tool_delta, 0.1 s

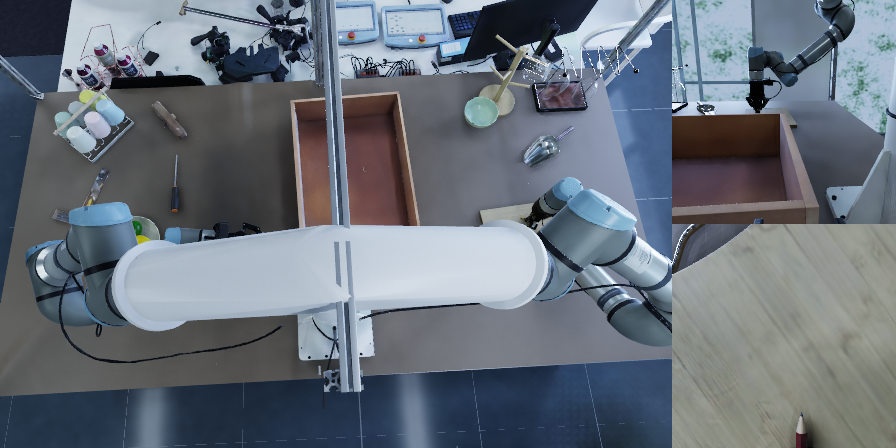R 720 1602 528, 1 100 -1, -46 0 -89, 6. L -225 1427 384, 97 24 0, 0 1 -100, 51. Camera 1633, 0 95 31, 100 0 0

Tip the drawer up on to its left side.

R498500499500500500494 L500500500500500500499
